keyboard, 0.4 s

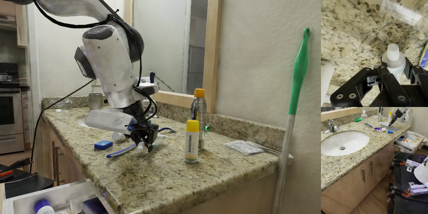R -40 212 608, 27 87 41, -84 0 55, 33. Camera 235, 0 15 99, 100 -3 0

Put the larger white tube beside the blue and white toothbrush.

> a1 r6 z21
